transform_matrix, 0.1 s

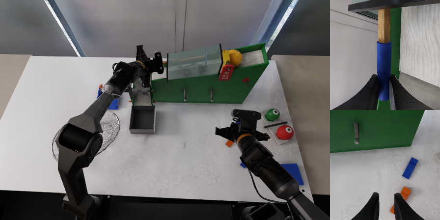R 290 -223 214, 69 -6 -72, -8 -100 1, 18. L 551 114 221, 72 -21 -66, -69 -19 -69, 13. Camera 3 0 875, 46 5 -89, 6 -100 -2
right matrix: 0.722 -0.079 0.687 0.290 -0.050 -0.997 -0.062 -0.223 0.690 0.010 -0.724 0.214; gripper: 0.018
left matrix: -0.020 -0.695 0.719 0.551 -0.959 -0.190 -0.210 0.114 0.282 -0.694 -0.662 0.221; gripper: 0.013

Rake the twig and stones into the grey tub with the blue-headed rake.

right matrix: 0.722 -0.079 0.687 0.290 -0.050 -0.997 -0.062 -0.223 0.690 0.011 -0.724 0.214
left matrix: -0.051 -0.709 0.703 0.556 -0.956 -0.170 -0.241 0.083 0.290 -0.685 -0.669 0.224; gripper: 0.000
